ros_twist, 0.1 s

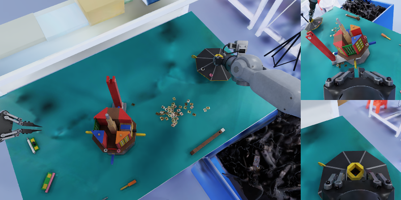R 755 -385 97, 70 -7 -71, -10 -99 0, 40. L 436 347 245, 9 -71 -70, -92 20 -32, 10. Camera 167 11 906, 45 -5 -89, -12 -99 0

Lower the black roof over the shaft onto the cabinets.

right_twist: {linear: {x: 0.004, y: -0.001, z: 0.002}, angular: {x: 0.00, y: 0.00, z: 0.00}}
right_gripper: {position: 0.000}
left_twist: {linear: {x: 0.000, y: 0.000, z: 0.000}, angular: {x: 0.00, y: 0.00, z: 0.00}}
left_gripper: {position: 0.009}
